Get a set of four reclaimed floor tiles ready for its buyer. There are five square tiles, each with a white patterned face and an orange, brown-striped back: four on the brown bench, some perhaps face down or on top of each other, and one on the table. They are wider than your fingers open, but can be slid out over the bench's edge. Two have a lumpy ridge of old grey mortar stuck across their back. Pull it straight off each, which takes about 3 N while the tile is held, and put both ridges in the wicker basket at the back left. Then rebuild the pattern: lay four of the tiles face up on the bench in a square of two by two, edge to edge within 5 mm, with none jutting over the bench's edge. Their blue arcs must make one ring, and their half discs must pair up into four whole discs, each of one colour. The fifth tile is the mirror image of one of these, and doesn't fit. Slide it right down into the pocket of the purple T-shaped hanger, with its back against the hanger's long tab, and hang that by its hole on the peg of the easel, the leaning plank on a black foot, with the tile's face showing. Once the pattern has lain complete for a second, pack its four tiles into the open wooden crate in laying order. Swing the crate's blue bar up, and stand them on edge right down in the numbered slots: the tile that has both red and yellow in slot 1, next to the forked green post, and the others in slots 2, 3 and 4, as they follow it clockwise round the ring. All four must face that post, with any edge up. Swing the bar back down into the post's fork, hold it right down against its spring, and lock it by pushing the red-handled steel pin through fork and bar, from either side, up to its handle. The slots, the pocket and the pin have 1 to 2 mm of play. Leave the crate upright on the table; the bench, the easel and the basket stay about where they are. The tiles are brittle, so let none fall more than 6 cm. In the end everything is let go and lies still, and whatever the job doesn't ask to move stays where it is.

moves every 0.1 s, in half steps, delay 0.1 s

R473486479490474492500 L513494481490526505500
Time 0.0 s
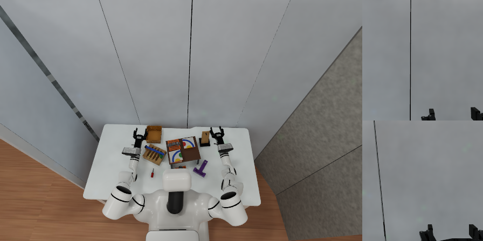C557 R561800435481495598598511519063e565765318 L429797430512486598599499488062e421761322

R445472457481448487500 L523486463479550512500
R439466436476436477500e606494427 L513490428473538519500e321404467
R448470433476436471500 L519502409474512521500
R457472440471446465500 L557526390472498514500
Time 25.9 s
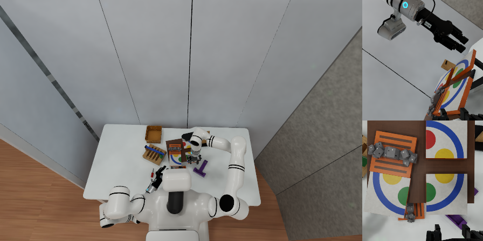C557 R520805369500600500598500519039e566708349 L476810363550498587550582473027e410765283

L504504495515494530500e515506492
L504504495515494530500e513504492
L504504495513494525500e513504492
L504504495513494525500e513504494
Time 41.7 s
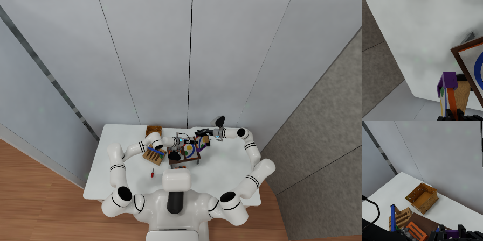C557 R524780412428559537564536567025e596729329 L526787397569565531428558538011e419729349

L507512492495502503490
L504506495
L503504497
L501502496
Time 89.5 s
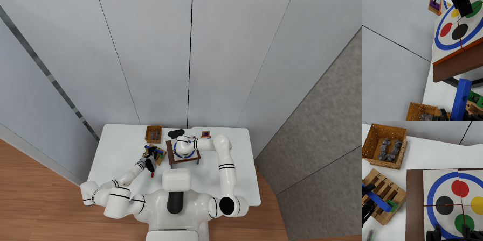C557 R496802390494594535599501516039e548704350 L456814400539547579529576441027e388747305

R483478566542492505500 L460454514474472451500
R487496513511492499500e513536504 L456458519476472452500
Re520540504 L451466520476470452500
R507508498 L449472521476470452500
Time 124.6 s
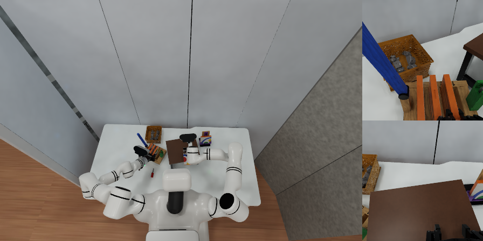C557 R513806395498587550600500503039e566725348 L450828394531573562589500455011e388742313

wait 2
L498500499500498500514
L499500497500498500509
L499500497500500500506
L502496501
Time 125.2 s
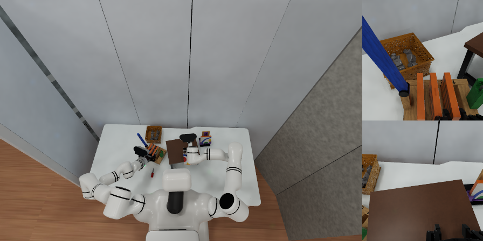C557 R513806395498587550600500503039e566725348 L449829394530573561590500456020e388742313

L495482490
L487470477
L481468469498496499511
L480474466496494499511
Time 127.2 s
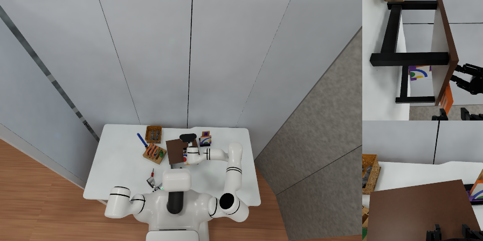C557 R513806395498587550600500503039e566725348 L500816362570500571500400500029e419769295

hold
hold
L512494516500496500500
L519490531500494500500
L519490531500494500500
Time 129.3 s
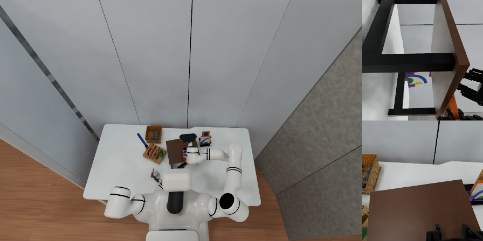C557 R513806395498587550600500503039e566724348 L508814373567500574500400500011e424770297

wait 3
R504464508503488499461 L494478494
R506426513504476499461 L487456487
R496430518508472502473 L451452497501504521490
R487456513506470502493 L418462507503508543490
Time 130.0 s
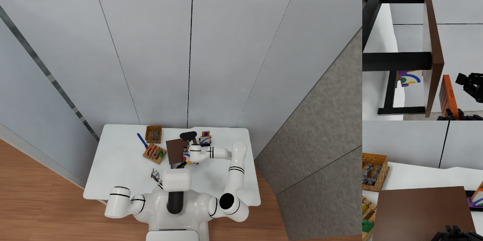C557 R513798395493586550599500515003e570720347 L507807372568501573502400499011e417768295

R477480501502466501500 L389472531506516567490
R474486502501468503500 L387484543507524582490
R467496498501468503500 L390480548508530587490
R463500498501468503500 L396484542507532588490
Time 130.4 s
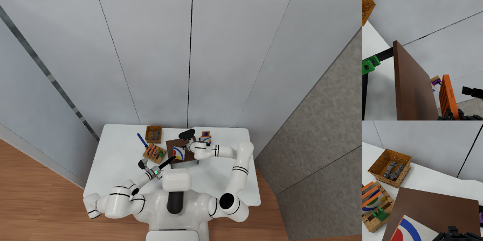C557 R507794395480585548592500539000e575716346 L487800379569530566547412490011e393753294

R458508495499470502500 L391484538507530588490
R456514492500472500500e494518500 L385484536508526587490
R451516488500470500500e489522503 L401488533508528587490e485408592
R447518483499472502500 L421492531508530587490e513426603
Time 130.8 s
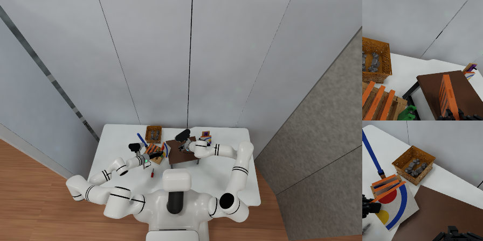C557 R498796394469585543580499560000e574717346 L465797387551566555586455473011e381732310

R448518485499474502500 L454510519504528571490
R448520485497472501500 L468518521504526558490
R447518487497472501500 L489540520500514532490
R449518488499472502500 L507556517499504510490
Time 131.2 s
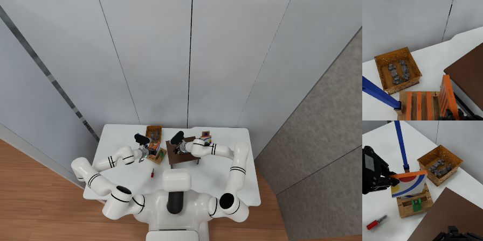C557 R488799391461585535566499575000e571720347 L454801391525583550590498457011e386723326

R448518485499472502500 L512572508
R448518485499474502500 L514572509496500501490
R467510491499486502500 L510546503
R488504498 L508514501
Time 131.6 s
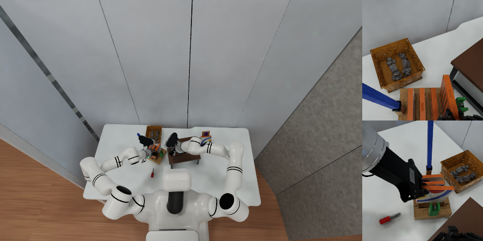C557 R478803388454585527551500586000e566722348 L455814393523585548590501457011e391730329

L506498502
hold
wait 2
L500508500
L502514501
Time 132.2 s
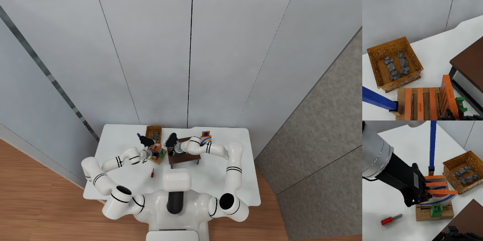C557 R478803388454585527550500586000e565723348 L456815393523585548590500456011e391731330

L503514499
L501512496
L501514498
L501516498
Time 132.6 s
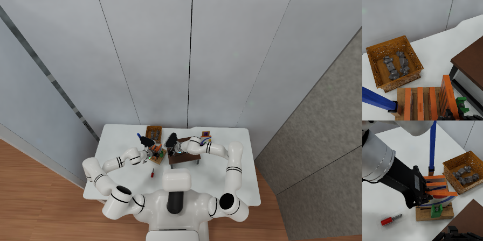C557 R478803388454585527550500586000e565723348 L456817393523585548590500456011e392733329

L501514498
L501510496
L501506498
L501502498
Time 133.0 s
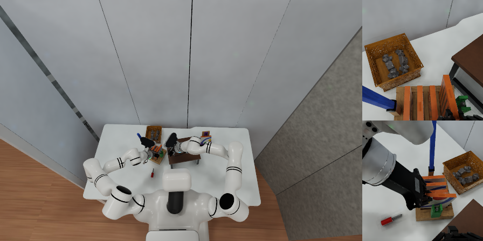C557 R478803388454585527550500586000e565723348 L456819393523585548590500456011e393734329

hold
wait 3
L503502503
L506502508
L503504505508500496490
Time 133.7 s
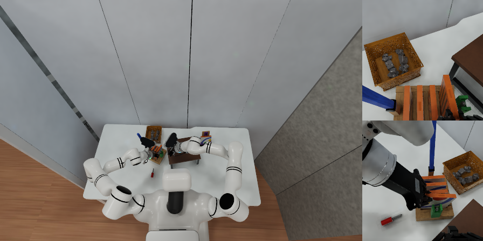C557 R478803388454585527550500586000e565723348 L456819394523585548590500456011e392735328

L501508498513502494490
L495514488515500492490
L497514489515500492490
L497514489513500492490
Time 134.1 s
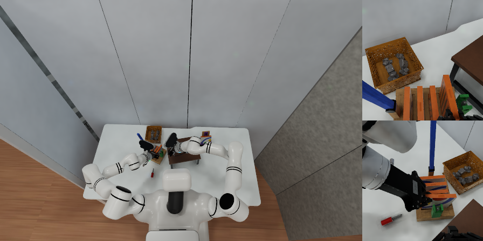C557 R478803388454585527550500586000e565723348 L456821393526579555590501456011e391739322

L495514490513500492490
L497520491511498493490
L498522493506498496490
L499518496
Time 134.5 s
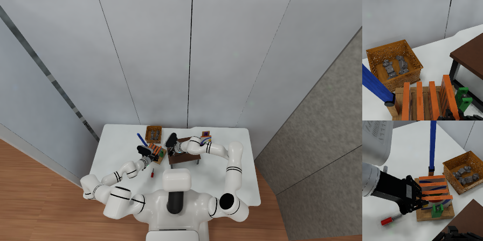C557 R478803388454585527550500586000e565723348 L456824392530573561590500456011e390745312

L499514497
L499514497503500499490
L499516497
L501516498
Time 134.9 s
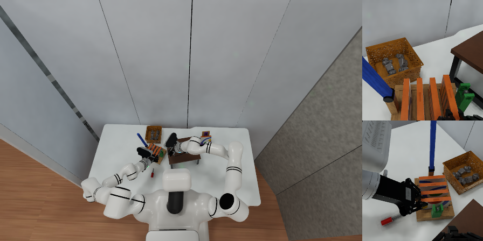C557 R478803388454585527550500586000e565723348 L455827391531572563590500456011e391748309

L501510498
L501504498
hold
hold
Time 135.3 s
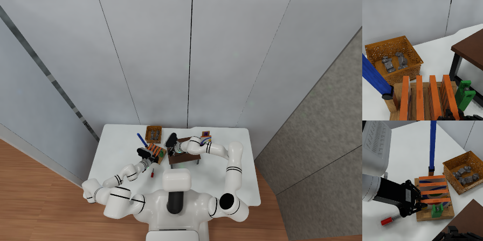C557 R478803388454585527550500586000e565723348 L455828391531572563590500456011e391749308

L501502498500500500514
L499502497500500500509
L498500499500500500506
hold
L492484487
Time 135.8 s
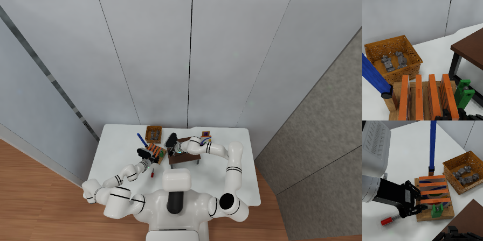C557 R478803388454585527550500586000e565723348 L456828391531572563590500456019e391749307

L487470475
L475456481505502497481
L464448495508502496481
L426448522516514490491
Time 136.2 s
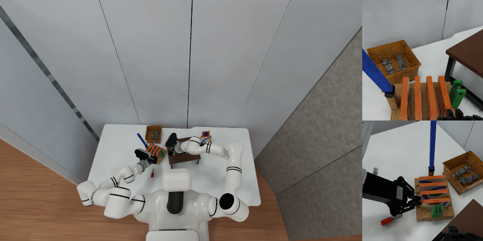C557 R478803388454585527550500586000e565723348 L453821388533570564589499455005e387744305

L397450544521528486500
L370452563523532488500
L387438577525536487500
L412432602522530490500
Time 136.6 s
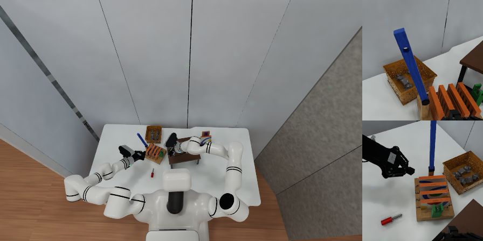C557 R478803388454585527550500586000e565723348 L434814395550558564580497440000e379728308

L433436615515524492500e550502611
L503466594510514495500e551520588
L564498563505508497500
L554512522
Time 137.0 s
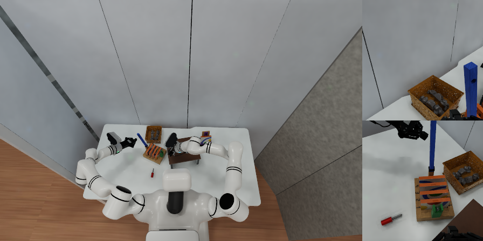C557 R478803388454585527550500586000e565723348 L424806414560550563572500431000e386727324

L514504509
hold
hold
hold
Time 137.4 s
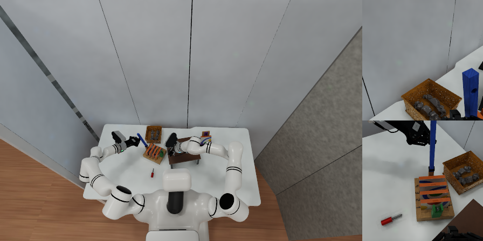C557 R478803388454585527550500586000e565723348 L428807416560550562571500430000e388728327

L520494492
L539486483
L543484478497500501500
L536490480496498505500
L540496481496496507500
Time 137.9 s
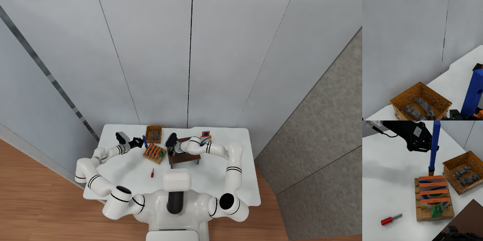C557 R478803388454585527550500586000e565723348 L437805412561551561571499430000e385724325

L542504480493494508500
L538514479491494510500
L537520478491494510500
L533526481491494510500
